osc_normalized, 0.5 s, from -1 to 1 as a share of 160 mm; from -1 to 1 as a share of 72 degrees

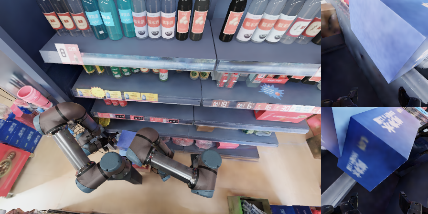R 217 116 -572, 87 48 -4, -26 54 80, 71. L 329 424 -513, 67 -62 -41, 0 56 -83, 70. Camera -196 -11 729, 55 1 -83, -2 -100 -2

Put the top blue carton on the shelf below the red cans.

[0.106, 0.158, -0.028, 0.010, -0.014, -0.025, -0.60, -0.020, -0.057, -0.219, -0.021, -0.013, -0.019, -0.60]
